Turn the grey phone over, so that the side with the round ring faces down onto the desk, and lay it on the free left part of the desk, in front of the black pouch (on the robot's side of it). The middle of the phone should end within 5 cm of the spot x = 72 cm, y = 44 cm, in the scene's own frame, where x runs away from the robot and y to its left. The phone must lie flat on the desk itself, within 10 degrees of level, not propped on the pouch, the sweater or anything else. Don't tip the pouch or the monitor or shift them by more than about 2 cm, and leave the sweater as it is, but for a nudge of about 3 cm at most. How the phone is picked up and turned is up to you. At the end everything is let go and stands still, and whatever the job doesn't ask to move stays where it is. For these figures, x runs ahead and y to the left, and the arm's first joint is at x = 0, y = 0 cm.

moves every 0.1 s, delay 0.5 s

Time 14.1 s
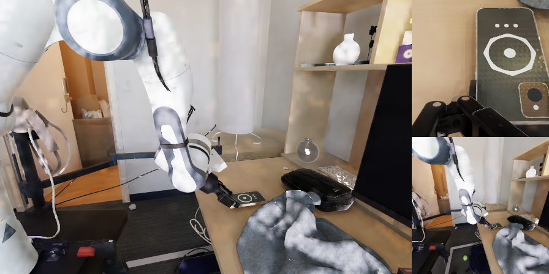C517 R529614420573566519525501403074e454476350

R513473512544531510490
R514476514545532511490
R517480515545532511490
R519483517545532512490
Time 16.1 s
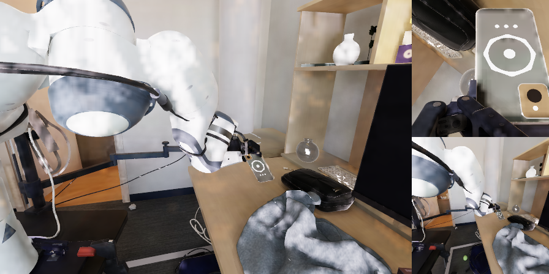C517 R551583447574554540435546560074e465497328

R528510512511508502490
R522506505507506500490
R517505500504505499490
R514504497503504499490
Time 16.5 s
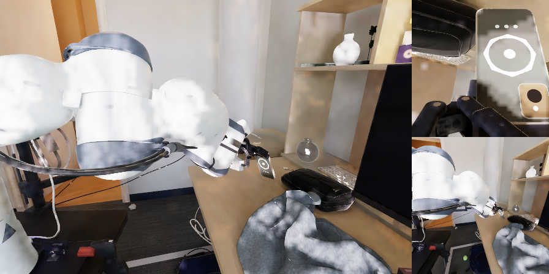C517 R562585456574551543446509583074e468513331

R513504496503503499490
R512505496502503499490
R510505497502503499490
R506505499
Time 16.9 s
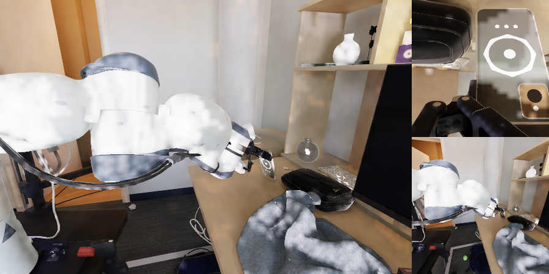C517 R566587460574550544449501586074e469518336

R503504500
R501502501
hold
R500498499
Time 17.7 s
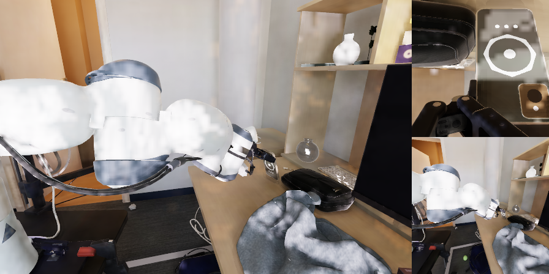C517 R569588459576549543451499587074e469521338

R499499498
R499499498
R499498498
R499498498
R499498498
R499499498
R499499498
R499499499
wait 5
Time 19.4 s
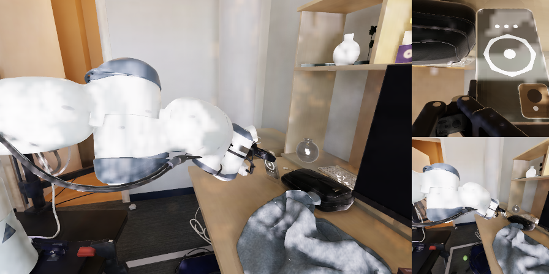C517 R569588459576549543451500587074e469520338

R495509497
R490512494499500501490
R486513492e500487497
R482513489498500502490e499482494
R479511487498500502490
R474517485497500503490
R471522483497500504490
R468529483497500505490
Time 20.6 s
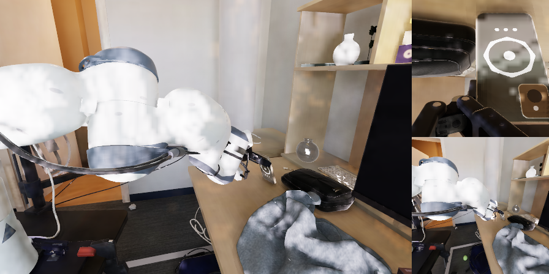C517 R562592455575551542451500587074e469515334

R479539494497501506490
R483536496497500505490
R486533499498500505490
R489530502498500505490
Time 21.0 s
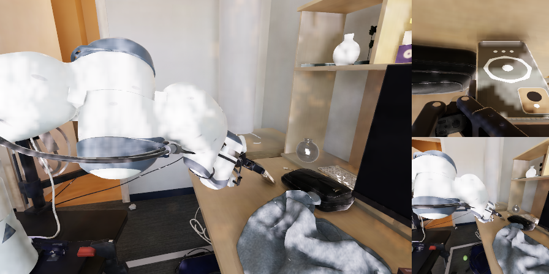C517 R554600449572556541451500587074e468512331

R490528506499500505490e502514510
R491524509499500505490
R492521511499500505490
R494516513500499504490
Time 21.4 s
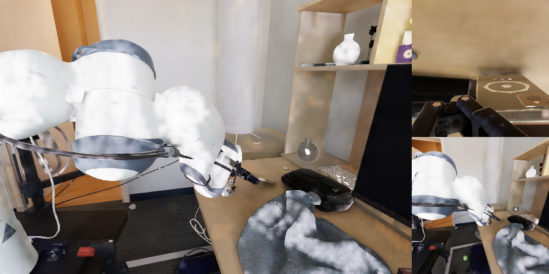C517 R550609445570560539451501587074e468513331

R495512514500499503490
R496510515
R496509515
R496509515
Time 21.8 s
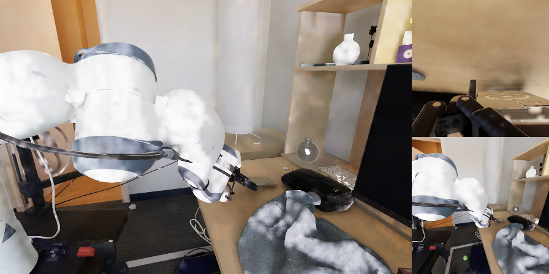C517 R549614443569562537452502588074e469513331

R496509515
R496509514
R497508512
R498506508
R499504503
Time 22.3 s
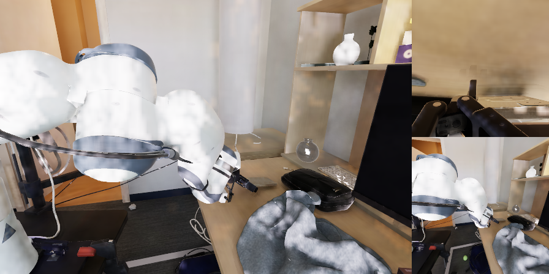C517 R548614443569563536453501588074e469513332

hold
hold
R499499498
R499499498
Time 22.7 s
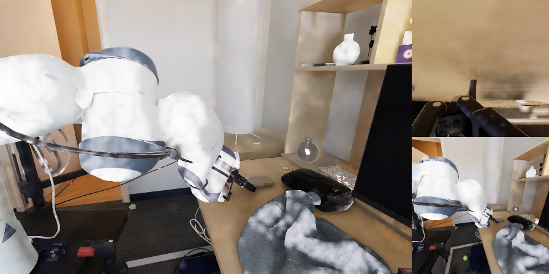C517 R547616447568564536452501588074e469515334

R499499498
R499499498501500500515
R499499498501500500515
R499499498501500500515
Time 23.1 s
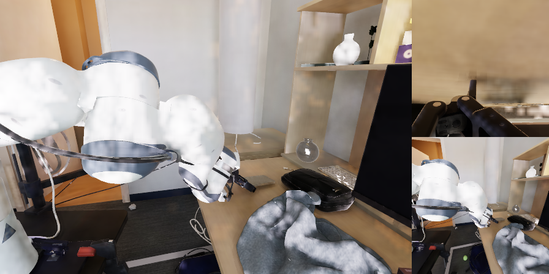C517 R547617447567564537451501587074e469516334

R499498499500500500508
R499496500
R499496501
R499496501
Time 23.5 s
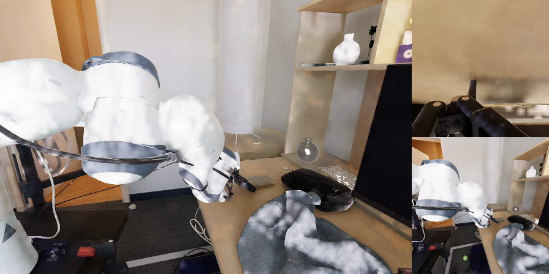C517 R547617447567564537451500587079e469516334

R500496501
R500497500
R501498499
R501498498
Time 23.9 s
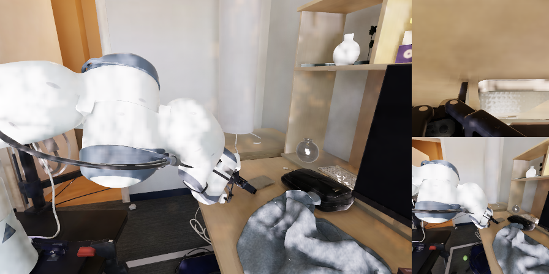C517 R547618446567565537451500587088e469517333

R501491498
R501483499
R503469494
R505457489
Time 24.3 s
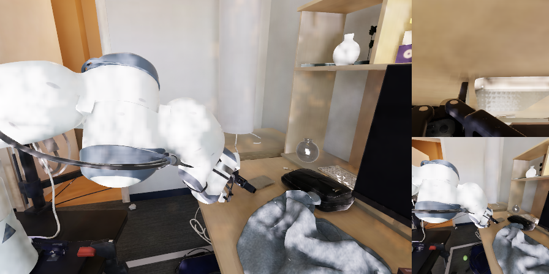C517 R547617447567564538451500587088e469516333

R508449481
R509446475
R507456475
R505467478
R501481485
R498491493
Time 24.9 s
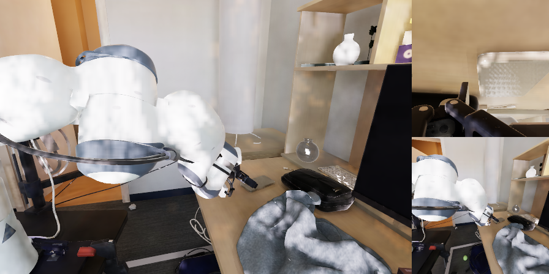C517 R549608446567564538452499587088e468512330

R497497498
R497498500
R498498500
R500497499
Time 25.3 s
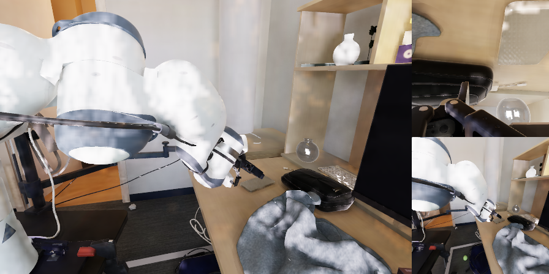C517 R552597440568563538452500587088e467504326

R501497499
R501498499
hold
hold
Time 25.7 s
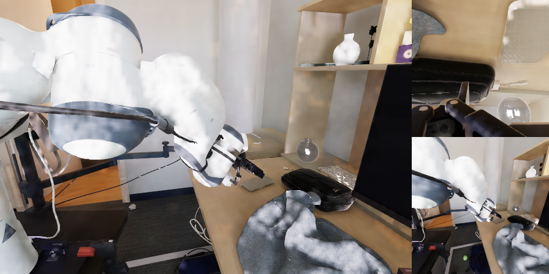C517 R551596439567564538451500587088e466502325

R500502501
R500502502
R500501502
hold
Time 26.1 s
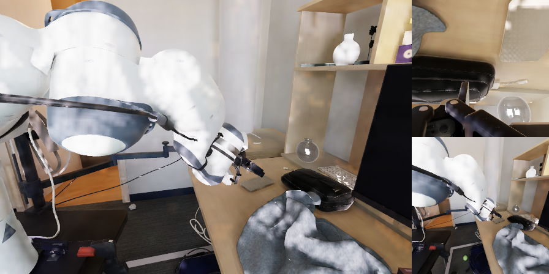C517 R552595439567564537451500587088e466501325

hold
R502500500
R502500500
R502500500
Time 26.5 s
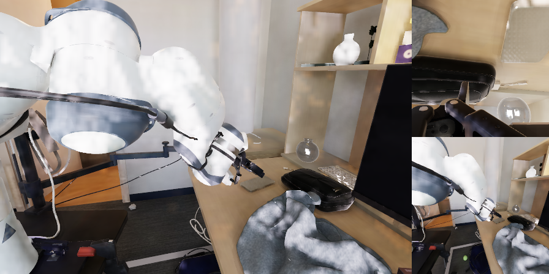C517 R551595439567564537451501587088e466500326

hold
hold
hold
hold
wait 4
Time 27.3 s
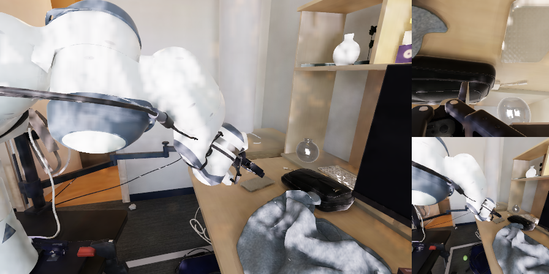C517 R552595439567564537451501587088e466500326

hold
hold
hold
hold
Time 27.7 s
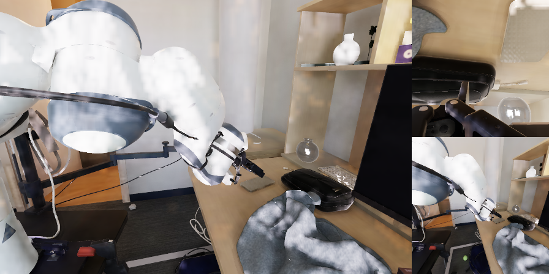C517 R552595439567564537451500587088e466500326

hold
hold
hold
hold
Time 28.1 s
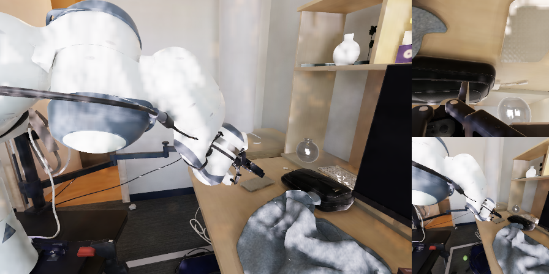C517 R552595439567564537451500587088e466500326

done
